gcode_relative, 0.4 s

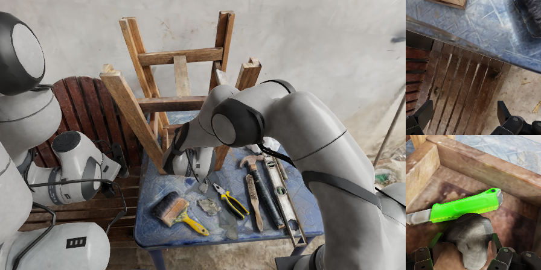R 614 29 38, 58 15 -80, 41 -91 13, 68. L 386 335 135, 26 0 -96, -92 -31 -25, 88. Camera -138 22 922, 68 -5 -73, -8 -100 -1

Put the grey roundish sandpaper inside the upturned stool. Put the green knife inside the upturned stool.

T1 G91 G1 X0.1 Y-0.5 Z0.5 A0.2 B0.2 C-0.1 S86.2
T2 G91 G1 X0.5 Y0.2 Z0.1 A0.0 B0.0 C0.0 S88.4
